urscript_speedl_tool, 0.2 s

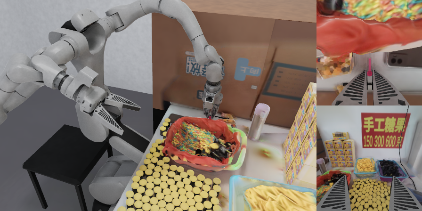R -95 518 679, 87 38 -31, -34 1 -94, 119. L 283 852 1141, 7 98 17, -94 1 35, 14. Camera 896, 0 56 83, 100 0 0

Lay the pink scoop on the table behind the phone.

speedl(in_tool([0.000, 0.000, 0.000, 0.00, 0.00, 0.00]), a=5) # right
rq_move(3) # right
speedl(in_tool([0.000, 0.002, 0.038, 0.00, 0.00, -0.02]), a=5) # left
rq_move(236) # left
